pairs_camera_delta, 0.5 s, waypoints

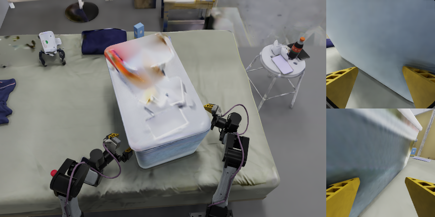R 201 32 1431, -89 -39 21, 45 -75 50, 93. L -193 166 1345, 64 -58 51, 77 53 -36, 94. Camera 1354, 4 -55 -83

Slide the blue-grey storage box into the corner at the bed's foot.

R: position x=-4 y=+8 z=+15 rotation rx=-2.4 ry=+0.8 rz=+1.9 grip=+1 | L: position x=-1 y=+4 z=-12 rotation rx=+4.1 ry=-4.8 rz=-8.0 grip=+1
